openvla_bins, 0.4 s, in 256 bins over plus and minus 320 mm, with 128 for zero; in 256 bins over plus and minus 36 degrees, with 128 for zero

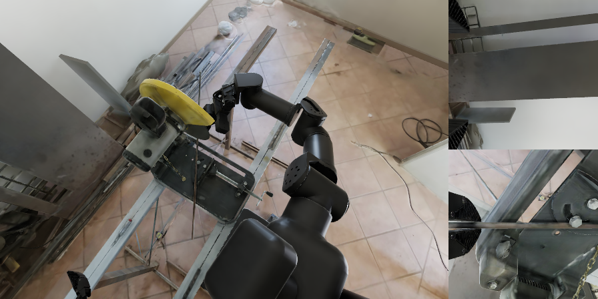R -121 -77 1064, -55 53 64, -82 -22 -53, 9. L -475 367 644, -65 -59 49, 75 -62 25, 105. Camera 1025, 0 -36 -93

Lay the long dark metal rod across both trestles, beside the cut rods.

128 125 120 128 129 128 0 128 128 128 128 128 128 255
